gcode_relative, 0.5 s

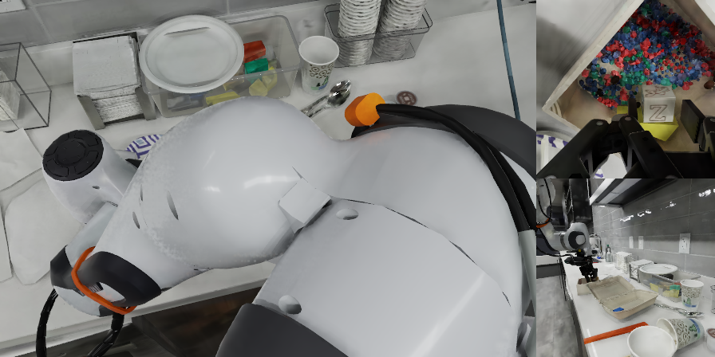R 477 225 50, 14 5 -99, -27 96 1, 46. Camera 86 132 802, 45 -22 -86, -45 -89 0

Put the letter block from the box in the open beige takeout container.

G91 G1 X0.0 Y-0.7 Z-2.3 A0.0 B0.0 C0.0 S45.7
